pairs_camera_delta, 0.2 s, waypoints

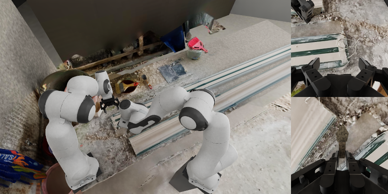R -112 212 1224, 3 52 86, -93 -30 21, 14. L -260 106 1248, 13 84 53, -95 25 -17, 85. Camera 1215, 0 -54 -84

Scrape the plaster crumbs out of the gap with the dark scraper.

R: position x=+11 y=-9 z=+13 rotation rx=-1.3 ry=-8.4 rz=-10.7 grip=-14
